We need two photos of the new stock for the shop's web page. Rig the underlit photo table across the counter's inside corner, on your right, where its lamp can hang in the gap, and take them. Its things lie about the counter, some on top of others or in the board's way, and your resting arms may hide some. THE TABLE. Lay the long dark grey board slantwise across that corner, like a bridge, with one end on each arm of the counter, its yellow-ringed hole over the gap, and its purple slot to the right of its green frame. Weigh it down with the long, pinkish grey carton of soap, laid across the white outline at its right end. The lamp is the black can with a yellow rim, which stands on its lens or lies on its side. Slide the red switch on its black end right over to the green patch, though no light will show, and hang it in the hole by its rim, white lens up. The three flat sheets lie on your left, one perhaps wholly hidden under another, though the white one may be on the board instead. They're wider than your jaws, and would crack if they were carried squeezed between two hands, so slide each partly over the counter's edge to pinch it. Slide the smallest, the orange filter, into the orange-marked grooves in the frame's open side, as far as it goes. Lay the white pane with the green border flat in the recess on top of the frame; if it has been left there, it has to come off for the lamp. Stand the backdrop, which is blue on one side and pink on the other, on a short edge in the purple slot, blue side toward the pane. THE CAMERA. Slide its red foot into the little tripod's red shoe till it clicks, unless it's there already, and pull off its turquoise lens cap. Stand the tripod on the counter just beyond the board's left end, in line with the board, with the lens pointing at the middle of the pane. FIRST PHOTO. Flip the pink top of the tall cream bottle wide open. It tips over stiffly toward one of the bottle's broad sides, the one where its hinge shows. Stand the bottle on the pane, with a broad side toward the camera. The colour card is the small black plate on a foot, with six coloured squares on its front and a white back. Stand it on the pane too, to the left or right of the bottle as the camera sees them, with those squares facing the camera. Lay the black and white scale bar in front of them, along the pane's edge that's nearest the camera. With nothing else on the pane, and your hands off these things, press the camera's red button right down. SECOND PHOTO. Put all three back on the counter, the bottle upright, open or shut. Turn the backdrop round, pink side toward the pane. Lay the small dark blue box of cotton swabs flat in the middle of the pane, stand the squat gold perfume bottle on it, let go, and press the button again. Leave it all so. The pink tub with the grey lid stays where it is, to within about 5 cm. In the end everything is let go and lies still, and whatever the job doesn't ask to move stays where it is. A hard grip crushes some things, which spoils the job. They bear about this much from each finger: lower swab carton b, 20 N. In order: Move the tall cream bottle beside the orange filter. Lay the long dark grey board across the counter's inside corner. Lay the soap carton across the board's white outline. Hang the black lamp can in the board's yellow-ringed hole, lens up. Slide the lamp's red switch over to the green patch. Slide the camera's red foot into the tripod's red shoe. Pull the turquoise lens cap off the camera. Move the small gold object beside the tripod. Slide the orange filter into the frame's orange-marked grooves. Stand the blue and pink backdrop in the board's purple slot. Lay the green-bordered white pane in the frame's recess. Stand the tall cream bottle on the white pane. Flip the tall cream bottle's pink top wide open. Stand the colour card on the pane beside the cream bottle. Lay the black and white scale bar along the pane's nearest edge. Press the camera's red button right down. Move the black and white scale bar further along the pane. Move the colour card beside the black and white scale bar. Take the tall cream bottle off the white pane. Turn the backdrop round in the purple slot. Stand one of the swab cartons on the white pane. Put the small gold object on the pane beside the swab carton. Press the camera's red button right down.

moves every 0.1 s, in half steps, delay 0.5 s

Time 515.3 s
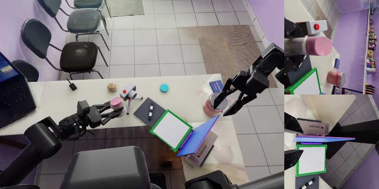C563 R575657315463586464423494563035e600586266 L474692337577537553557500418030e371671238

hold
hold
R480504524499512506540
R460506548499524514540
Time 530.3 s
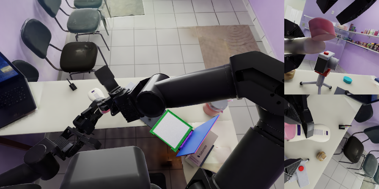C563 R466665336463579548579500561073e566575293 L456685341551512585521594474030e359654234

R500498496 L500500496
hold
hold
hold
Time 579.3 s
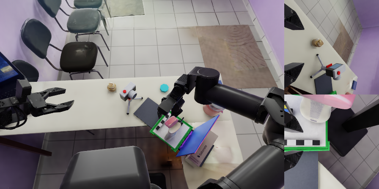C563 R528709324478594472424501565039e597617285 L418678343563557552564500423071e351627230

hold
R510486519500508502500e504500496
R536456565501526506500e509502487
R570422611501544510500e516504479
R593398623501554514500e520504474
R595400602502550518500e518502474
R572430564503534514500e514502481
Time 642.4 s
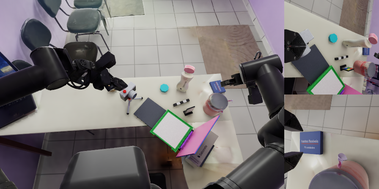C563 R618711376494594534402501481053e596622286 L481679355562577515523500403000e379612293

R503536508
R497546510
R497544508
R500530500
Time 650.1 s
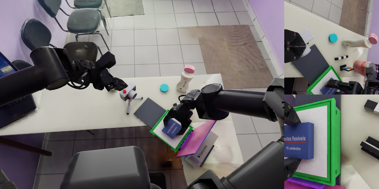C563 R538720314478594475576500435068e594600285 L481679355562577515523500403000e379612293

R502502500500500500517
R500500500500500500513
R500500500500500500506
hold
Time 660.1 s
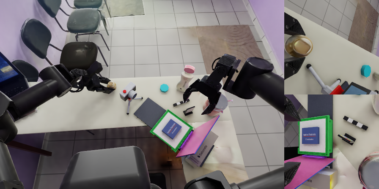C563 R557680327478594474577501436084e604598270 L457722380560577522535499406046e385635296

L565318577504484482490e520446522
L606208595509482469490e531414532
L581290559510494477490e522438522
L550368524507500487490e515460513
L520452504e508484505
L517466507
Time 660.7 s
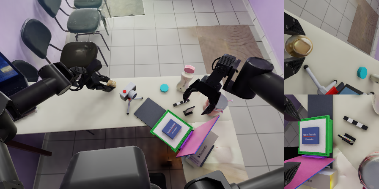C563 R557680327478594474577501436084e604598270 L459714383561576524540497408046e385633296

hold
L502504498
L502504498
hold
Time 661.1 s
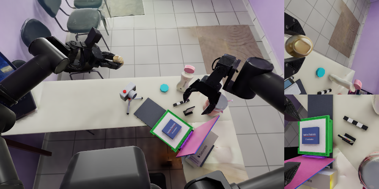C563 R557680327478594474577501436084e604598270 L472678394569565530545494411046e389623300

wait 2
L544516476500508504490e515502509
L651552411501526510490e550506524
L765596307499550516490e594510540
L690570345499540510490e571508528
L681578294499546512490e580510523
L686602227503552516490e604512523
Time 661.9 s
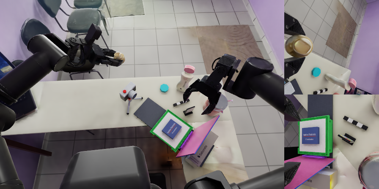C563 R557680327478594474577501436084e604598270 L474676394569565531544495411046e391622301

L643572267497546510490e582510517
L578556313499534510490e565508509
L550544359503522508490e550504504
L535526389498520504490e534502503
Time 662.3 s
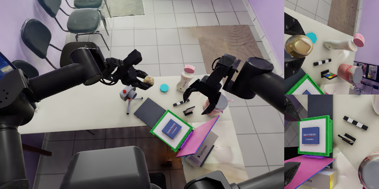C563 R557680327478594474577501436084e604598270 L513690365569571514521499402046e404623306

L504506482
L499498506
L501498506
L501498506
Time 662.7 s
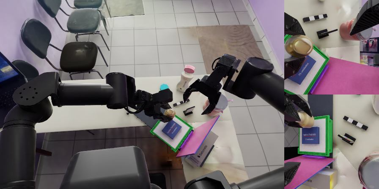C563 R557680327478594474577501436084e604598270 L538705322565576496494500400046e418625309

L498498504
hold
hold
hold
hold
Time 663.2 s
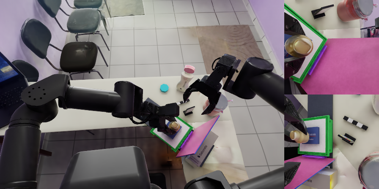C563 R557680327478594474577501436084e604598270 L540707314563577492489499401046e422625309

L500506500
L500510500
L500514498
L500514498
L500512498
L502510498e498524496
L502510496e498526496
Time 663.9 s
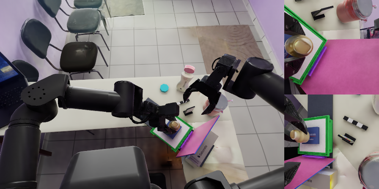C563 R557680327478594474577501436084e604598270 L540707314564577493489500401046e422625309

L503508494
L500510498
L500510500
L500510498
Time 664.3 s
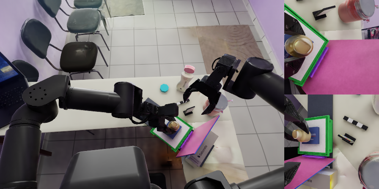C563 R557680327478594474577501436084e604598270 L540709315563577493489501401046e422627309

L500510496
L500510496e498522496
L500510498e498524496
L502510496
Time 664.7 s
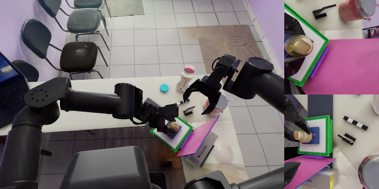C563 R557680327478594474577501436084e604598270 L540710315564577493489500401046e422630309

L500508498
L500504498
hold
hold
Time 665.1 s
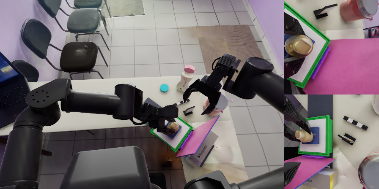C563 R557680327478594474577501436084e604598270 L540712315563577493488501401046e422632308

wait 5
L500502500500500500530
L500502500500500500530
L500500500500500500527
L500500500500500500513
hold
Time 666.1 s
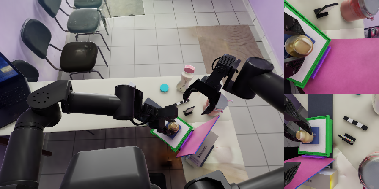C563 R557680327478594474577501436084e604598270 L540713314564577493489500401046e422633308

hold
hold
hold
L492490501
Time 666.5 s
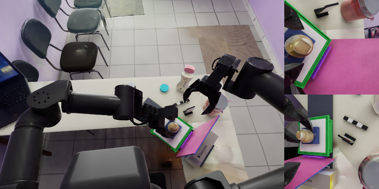C563 R557680327478594474577501436084e604598270 L540713314564577493489500401073e422633308

L484482501
L480476506
L478474506
L482478506
L483478508
L480476506
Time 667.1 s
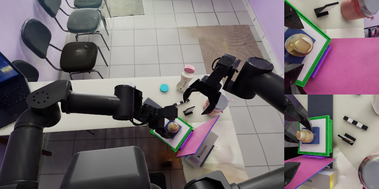C563 R557680327478594474577501436084e604598270 L539712314564577492489500401075e421633308

L478474506e476494498
L478474506e476496496
L484478503
L490490503
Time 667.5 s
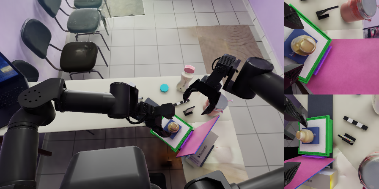C563 R557680327478594474577501436084e604598270 L536708314564577492489500401075e417630308

L496496502
hold
hold
R509500509e495498508
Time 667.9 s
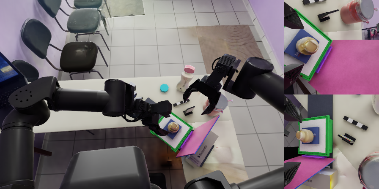C563 R557680327478594474577501436084e604598270 L532703315564577493489500401075e413629308

R527502530e484494525
R540504545e475494540
R535506537e479498536
R517506517e489500517
R504504504
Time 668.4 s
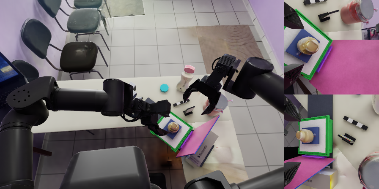C563 R558680328478594475577501436084e603598270 L532703315564577493489500401075e412628308

hold
hold
hold
L484488523500496500500e484498497
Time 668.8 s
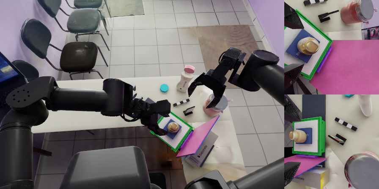C563 R564680335478594475576501436084e600597275 L531702315564577493489500401075e412628308

L438456579500486500500e445494489
L378418643500472498500e401486472
L324392675502462498500e374480455
L291384666502458500500e371478441
L302392629502460498500e390480439
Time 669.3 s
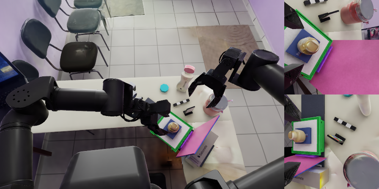C563 R564680335478594475576501436084e600597276 L531702316563577493489500401075e410628307

L364428578502472498500e428486454
L440472531502488500500e470494480
L488494505
hold
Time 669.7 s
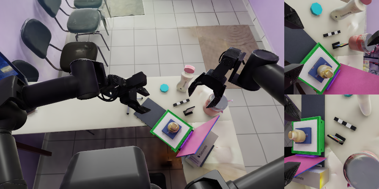C563 R564681335478594475577500436084e600597276 L504686342563577504508499400075e393625302

hold
hold
L500512500500500500460
L500522500500500500460
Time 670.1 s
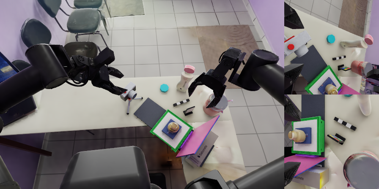C563 R564681335478594475577500436084e600597276 L481673356562577515524500403075e380623294

L500530498498500500460
L500530498498500500460
L500526500500500500462
L500522500500500500474
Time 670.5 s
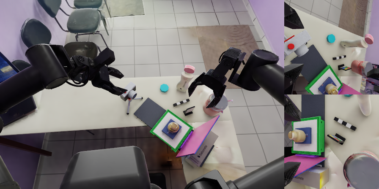C563 R564681335478594475577501436084e600597276 L481674355562577515523500403072e380623294

L500522498498500500490
L500520498
L500518500
L500514500
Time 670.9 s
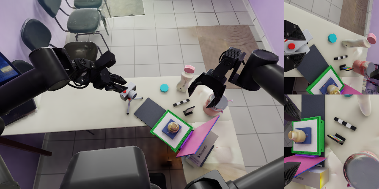C563 R564681335478594475577501436084e600597276 L481678355562577515523500403018e380625294

L500514500
L500514500
L500514500
L500514500
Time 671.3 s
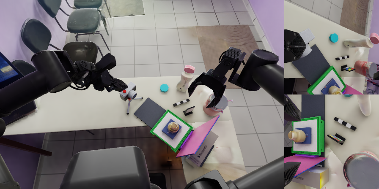C563 R564681335478594475577501436084e600597276 L481681355562577515523500403000e379626294

L500512500
L500512500
L500512500
L498512500
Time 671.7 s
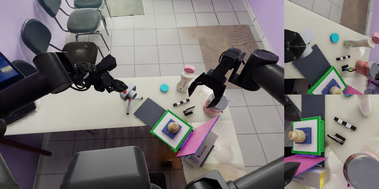C563 R564681335478594475577501436084e600597276 L481683355562577514523500403000e380627293

L498512500
L500512500
L500512500
L500512500
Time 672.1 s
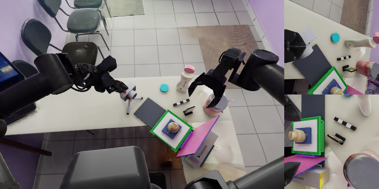C563 R564681335478594475577501436084e600597276 L481684355562577514523500403000e380628293

L500514500
L500512500
L498508498
L498506498
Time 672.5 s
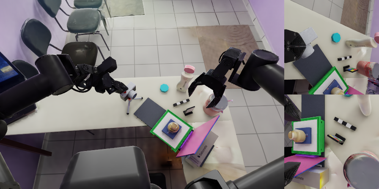C563 R564681335478594475577501436084e600597276 L481686355562577515523500403000e379628293

L500506500
L500506500
L500506498
L500506498
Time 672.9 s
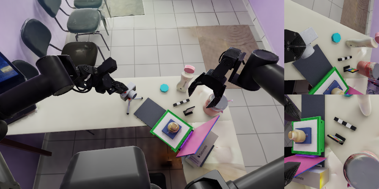C563 R564681335478594475577501436084e600597276 L481687356562577515523500403000e379629293

L500504500
L500504500
L500504500
L500504498
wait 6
L498492500
L498480500
L500470500
L502460502
L504458502
L506456503
L506466501
L506478501
L504486500
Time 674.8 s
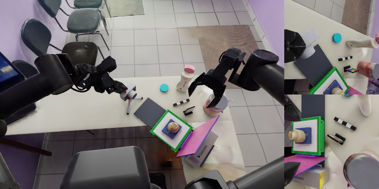C563 R564681335478594475577501436084e600597276 L480685355561578514524499403000e379628293

L504488500
L504488502
L504488502
L504488502
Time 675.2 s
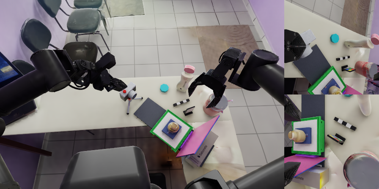C563 R564681335478594475577501436084e600597276 L480680356562577514524499403000e380625294

L504492500
L502496500
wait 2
L496488498500500500540
L492476499500500500540
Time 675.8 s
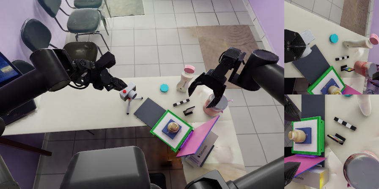C563 R564681335478594475577501436084e600597276 L480679356562577515524499403000e380625294

L488470499502500500540
L484472501502498500540
L484474499500498500532
L490482501500500500521
L490482501500500500510
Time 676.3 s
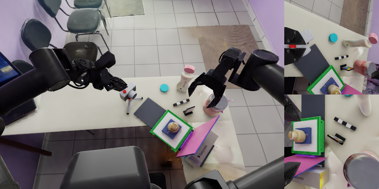C563 R564681335478594475577501436084e600597276 L481677355562577514523499403016e379624294

L488478501
L484472501
L484470501
L484472499
